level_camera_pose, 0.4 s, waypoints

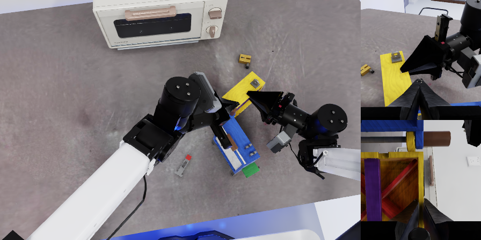R 176 619 295, -84 0 54, 1 -100 0, 6. L 120 563 241, 82 42 39, 43 0 -90, 0. Camera 764, 0 94 34, 100 0 0
R544655324416500554501400500006 L530641310582542539543500410000

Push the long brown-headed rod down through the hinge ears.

R544655324416500554500400500000 L530642310581543539544500410000
